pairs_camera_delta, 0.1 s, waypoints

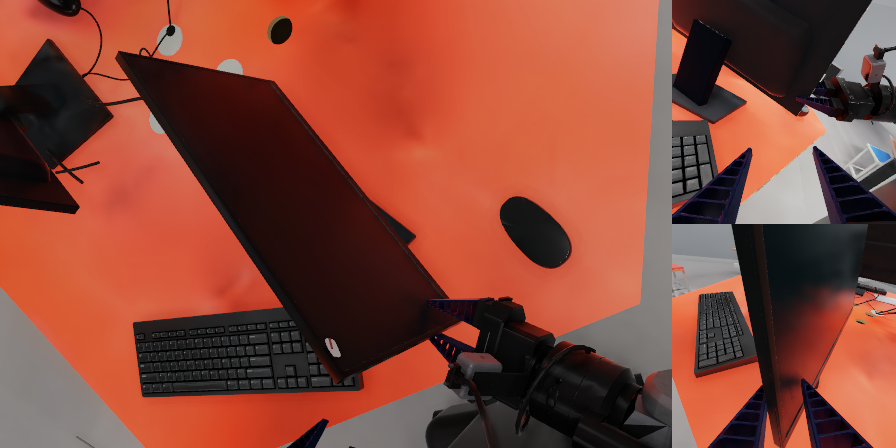R 117 116 736, -73 -28 62, 20 -96 -19, 34. L -2 276 761, 49 -87 3, 54 28 -79, 62. Camera 862, -42 -7 -90

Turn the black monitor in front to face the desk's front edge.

R: position x=-13 y=+4 z=-6 rotation rx=-0.1 ry=-1.0 rz=+0.0 grip=-18 | L: position x=+0 y=-1 z=+0 rotation rx=+0.0 ry=+0.1 rz=+0.0
